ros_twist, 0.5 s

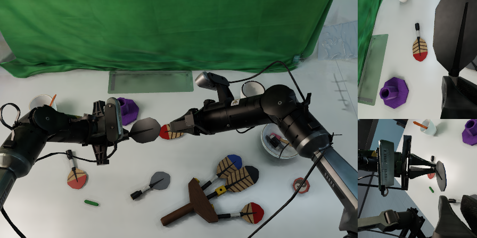R 327 2 267, 12 82 -56, 41 -55 -73, 22. L 346 137 187, 31 -56 -77, -95 -11 -31, 9. Camera 12 15 824, 51 -2 -86, -1 -100 2

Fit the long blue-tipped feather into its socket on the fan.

right_twist: {linear: {x: 0.000, y: 0.000, z: 0.000}, angular: {x: 0.00, y: 0.00, z: 0.00}}
right_gripper: {position: 0.022}
left_twist: {linear: {x: 0.000, y: 0.000, z: 0.000}, angular: {x: 0.00, y: 0.01, z: 0.00}}
left_gripper: {position: 0.000}
